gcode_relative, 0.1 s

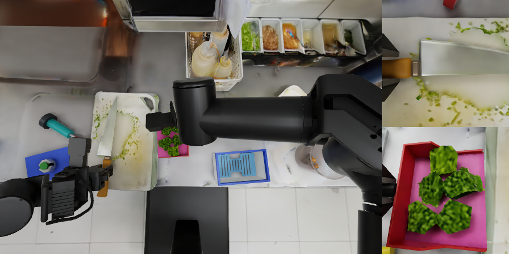R 347 -25 70, -26 -6 -96, 96 9 -27, 18. L 237 283 46, 20 -1 -98, -5 -100 0, 29. Camera 293 -6 707, 14 -1 -99, 0 -100 1

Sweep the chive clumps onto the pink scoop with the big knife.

T1 G91 G1 X0.2 Y0.4 Z4.2 A0.0 B-0.1 C1.6 S0.0
T2 G91 G1 X3.7 Y4.2 Z-1.9 A0.0 B0.0 C0.1 S18.5
